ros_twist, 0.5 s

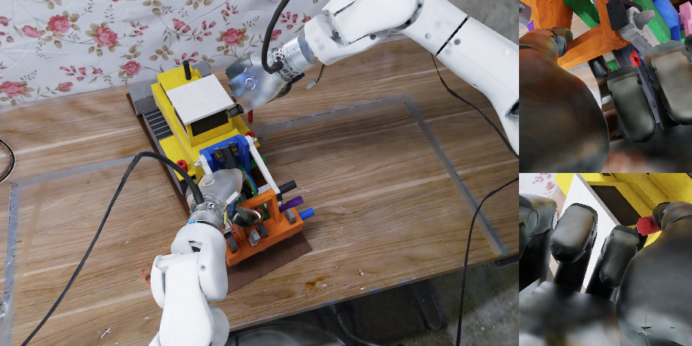R 646 -64 251, 30 -2 -95, -2 -100 1, 12, tips 54 -143 238, 54 -165 238, 48 -134 149, 70 -130 139, 78 -143 115. L 468 -19 176, 13 -49 -86, 98 20 4, 18, tips -23 143 236, -24 169 236, -7 147 143, 14 148 139, 24 161 123. Camera 64 92 893, 54 -16 -83, -29 -96 0

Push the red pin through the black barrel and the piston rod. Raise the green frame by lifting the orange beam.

right_twist: {linear: {x: 0.000, y: 0.000, z: -0.013}, angular: {x: 0.04, y: 0.00, z: 0.02}}
right_gripper: {position: 0.000}
right_thumb: {thumb_x: 0.000, thumb_y: 0.000, thumb_z: 0.000}
right_index: {index_x: 0.000, index_y: 0.000, index_z: 0.000}
right_middle: {middle_x: 0.000, middle_y: 0.000, middle_z: 0.000}
right_ring: {ring_x: 0.000, ring_y: 0.000, ring_z: 0.000}
right_little: {little_x: 0.000, little_y: 0.000, little_z: 0.000}
left_twist: {linear: {x: 0.000, y: 0.000, z: 0.000}, angular: {x: 0.00, y: 0.00, z: 0.00}}
left_gripper: {position: 0.000}
left_thumb: {thumb_x: 0.000, thumb_y: 0.000, thumb_z: 0.000}
left_index: {index_x: 0.000, index_y: 0.000, index_z: 0.000}
left_middle: {middle_x: 0.000, middle_y: 0.000, middle_z: 0.000}
left_ring: {ring_x: 0.000, ring_y: 0.000, ring_z: 0.000}
left_little: {little_x: 0.000, little_y: 0.000, little_z: 0.000}
